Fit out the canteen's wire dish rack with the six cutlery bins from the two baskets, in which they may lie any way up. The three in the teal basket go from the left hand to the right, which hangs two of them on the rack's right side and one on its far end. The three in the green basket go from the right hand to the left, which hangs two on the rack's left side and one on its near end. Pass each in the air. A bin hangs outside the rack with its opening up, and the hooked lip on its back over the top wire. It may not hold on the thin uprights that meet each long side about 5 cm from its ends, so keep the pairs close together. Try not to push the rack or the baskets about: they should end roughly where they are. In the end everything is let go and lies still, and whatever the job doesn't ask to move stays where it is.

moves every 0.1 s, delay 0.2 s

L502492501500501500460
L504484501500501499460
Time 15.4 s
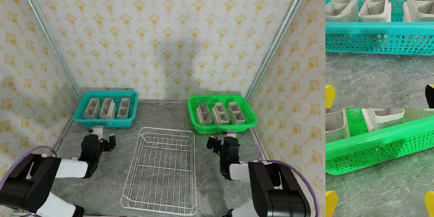C546 R575683370519545587597507475093 L419682374490541591600503509093

L511471510496503498460
L519455522493505497467
L524454534490506497477
L526467533484506497493
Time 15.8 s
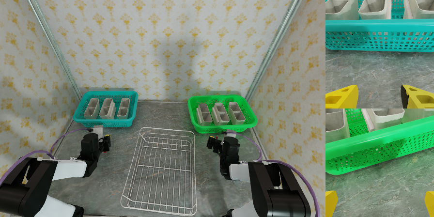C546 R575683370519545587597507475093 L419679375490545589600504509036

L521490520481505498500
L519505519478504499500
L519510521477504499500
L519505524480504499500
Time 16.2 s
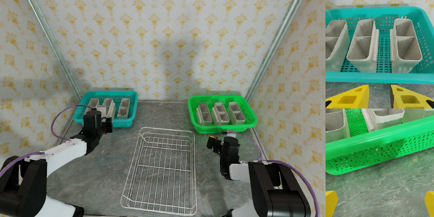C546 R575683370519545587597507475093 L426663388495550587600503504021

L517500523483504499500
L515502517485503499500
L513506514486502499500
L512507511488502499500
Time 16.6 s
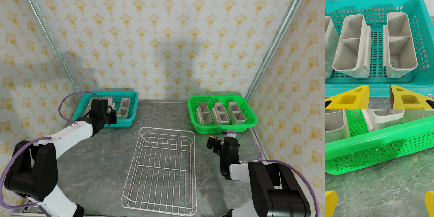C546 R575683370519545587597507475093 L430662397497563577600504501021

L511506506491502499500
L509504506493501499500
L509503506495501499500
L509501509496501499500
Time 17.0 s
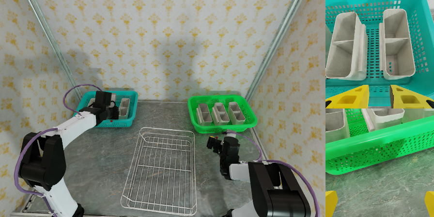C546 R575683370519545587597507475093 L432663401497570571600505499021

L509501510497501499500
L508501510497500499500
L508500510
L508500507
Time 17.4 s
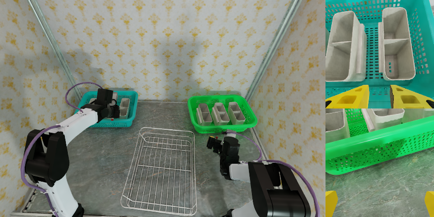C546 R575683370519545587597507475093 L432664403497572569600506499021

L507500504
L507500502
L507500502
L507499503
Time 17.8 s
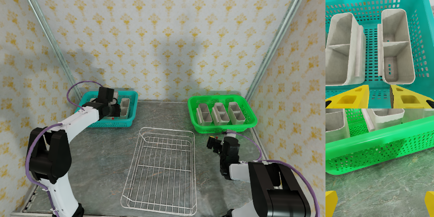C546 R575683370519545587597507475093 L433664405497573568600506499021

L507499503
L505500503
L502501501
hold
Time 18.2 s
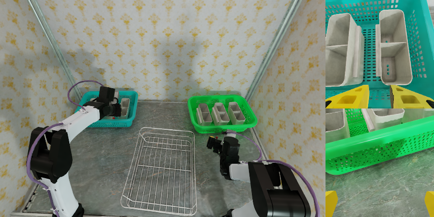C546 R575683370519545587597507475093 L434664405497573568600505498021

hold
hold
hold
L500505508499500501500
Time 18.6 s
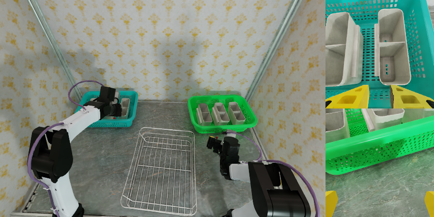C546 R575683370519545587597507475093 L434664405497574567600505499021

L499512515
L498520523497499501500
L496524523497499501500
L495519519
L494516514498499501500
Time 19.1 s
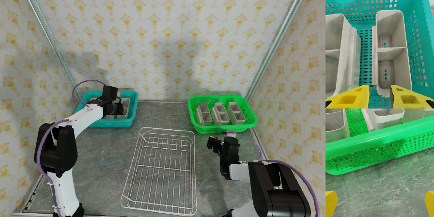C546 R575683370519545587597507475093 L435668410497575566600505499021

L494511512
L494510512499499501500
L493511508
L493509507
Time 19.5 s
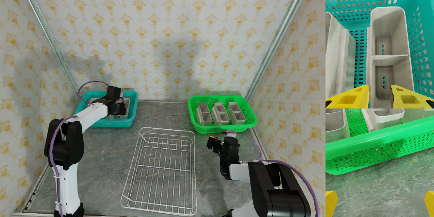C546 R575683370519545587597507475093 L436674415497577564600506499021

L492509504
L491508504499499501500
L491510504
L491513505498498501500
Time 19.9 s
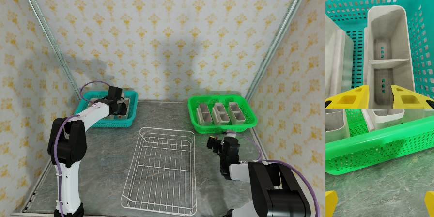C546 R575683370519545587597507475093 L437676417496577563600506498021

L490514503498498501500
L490514502497498501500
L490514499497499501500
L490514499497499501500
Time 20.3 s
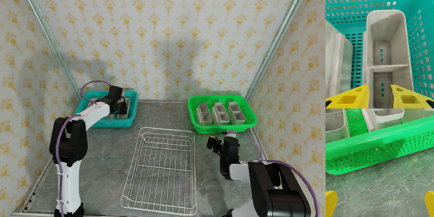C546 R575683370519545587597507475093 L437676418497577564600506499021

L489514498497498501500
L489514498497498501500
L490514497497499501500
L492514497497499501500
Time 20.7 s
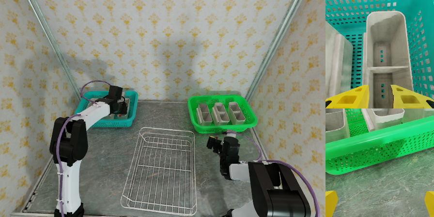C546 R575683370519545587597507475093 L437676419496577564600506499021

L495514496496500501500
L498514495496500501500
L499514494496500501500
L499514494496500501500
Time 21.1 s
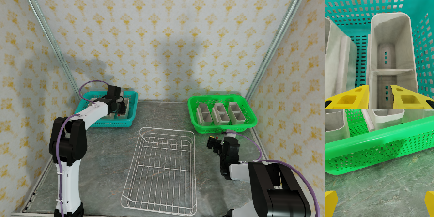C546 R575683370519545587597507475093 L435676420496576565600505500021

L500504491497501501500
L501494488499501500500
L502482481501501500500
L503471474502502500500
L503465465
L505451466505503500500
L506444475509502499500
